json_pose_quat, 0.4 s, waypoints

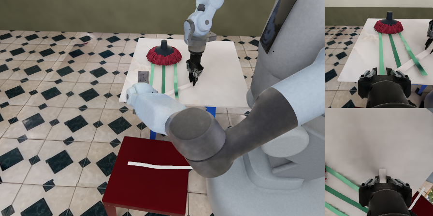R 272 -289 14, 0 1 -100, -56 83 1, 20. L 474 -195 9, 1 -77 -64, -100 -1 0, 32. Camera 367 585 692, 4 -71 -70, -100 -6 0
{"right": {"position": [0.272, -0.289, 0.014], "rotation": [0.000, 0.294, -0.956, -0.004], "gripper": 0.020}, "left": {"position": [0.474, -0.195, 0.009], "rotation": [0.296, 0.644, -0.637, 0.303], "gripper": 0.032}}

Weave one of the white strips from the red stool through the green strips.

{"right": {"gripper": 0.009}, "left": {"position": [0.474, -0.194, 0.005], "rotation": [0.296, 0.645, -0.636, 0.302], "gripper": 0.008}}
